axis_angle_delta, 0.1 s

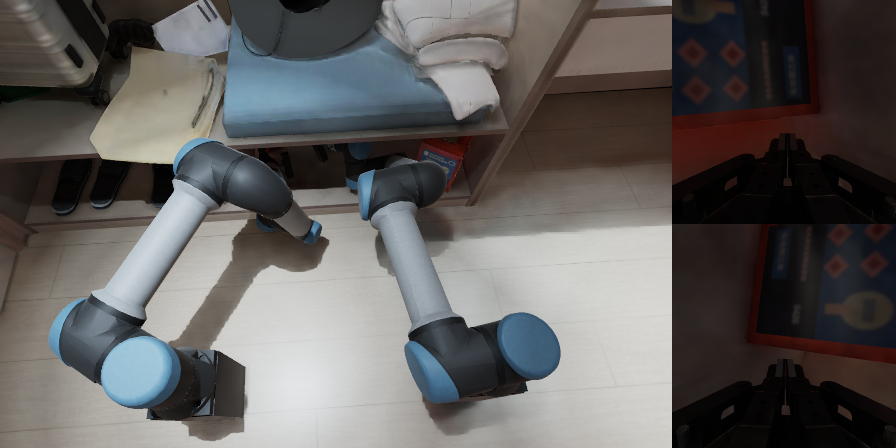R 872 55 64, 66 62 -42, 31 29 91, 1. L 787 222 57, 87 24 -42, -41 -11 -91, 1. Camera -108 -2 1175, 46 -2 -89, -6 -100 -1

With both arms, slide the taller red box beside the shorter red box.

right position: -0.1 0.1 -0.2; rotation: -0.33 0.84 0.43 0.1; gripper: 0.0
left position: 0.0 0.0 0.0; rotation: 0.02 -0.03 -1.00 0.1; gripper: 0.0
